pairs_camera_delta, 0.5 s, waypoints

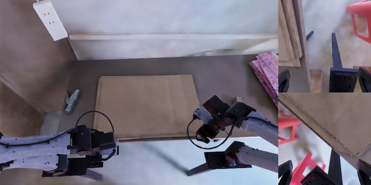R 311 195 779, -20 52 83, 72 -50 49, 92. L -186 268 732, -1 44 90, 7 90 -43, 97. Camera 863, -1 -52 -85

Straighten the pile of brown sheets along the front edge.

R: position x=+29 y=-34 z=+26 rotation rx=-8.0 ry=+3.9 rz=+35.1 grip=-1 | L: position x=+0 y=+0 z=+0 grip=+1
